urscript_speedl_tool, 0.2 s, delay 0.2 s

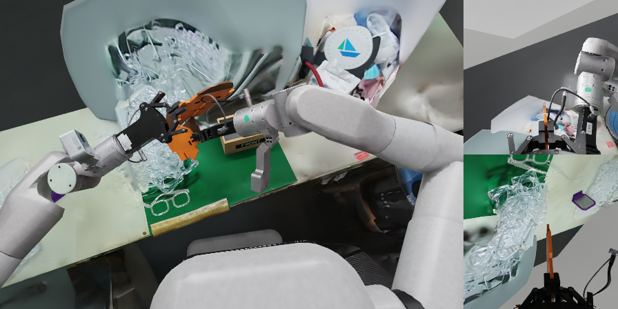R -80 546 265, -74 66 12, -59 -56 -58, 4. L -104 428 268, 84 -29 46, 53 27 -80, 4. Camera 844, 0 93 37, 100 0 0

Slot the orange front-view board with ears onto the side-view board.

speedl(in_tool([0.000, 0.000, 0.000, 0.00, 0.00, 0.00]), a=5) # right
rq_move(255) # right
speedl(in_tool([-0.008, 0.001, -0.012, 0.00, 0.00, 0.00]), a=5) # left
rq_move(255) # left
